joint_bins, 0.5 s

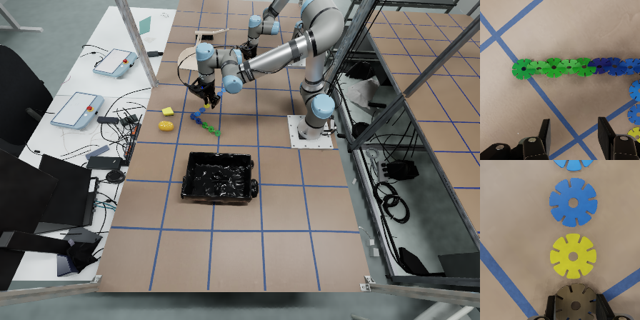R joints 91 -85 141 -147 -90 -54, 354 -232 17, 0 0 -100, 82 -57 0, 38. L joints -82 -106 -98 -64 92 -45, 596 333 175, 0 0 -100, 82 -57 0, 44. Camera 460 1130 1018, -3 -48 -88, -100 -1 5

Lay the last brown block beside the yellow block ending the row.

128 128 128 129 128 128 106 128 128 128 128 128 128 128
